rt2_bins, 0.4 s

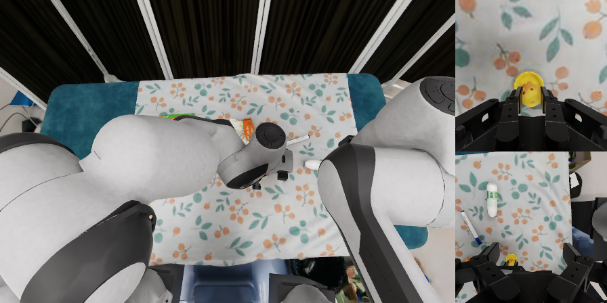R 328 -252 309, -3 -3 -100, -100 0 3, 85. L 394 -74 54, 0 1 -100, -100 0 0, 24. Camera 156 -6 870, 36 4 -93, 9 -100 -1

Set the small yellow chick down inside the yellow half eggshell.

0 128 128 128 128 128 128 0 128 128 128 129 128 129 254
